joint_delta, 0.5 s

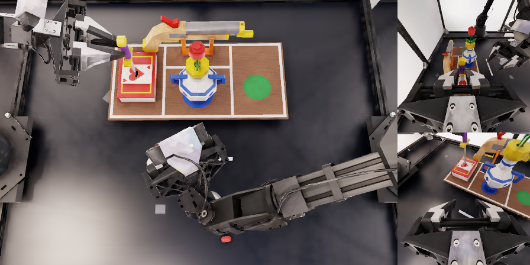R joints 16 33 3 -66 61 116, 25 54 81, 71 39 -58, 48 -88 0, 58. L joints 57 -7 57 -102 53 138, 183 151 163, 0 -94 -35, -100 0 0, 14. Camera -131 -2 693, 27 1 -96, 0 -100 -1

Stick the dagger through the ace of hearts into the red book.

R500500500500500500501 L496514502485503521487
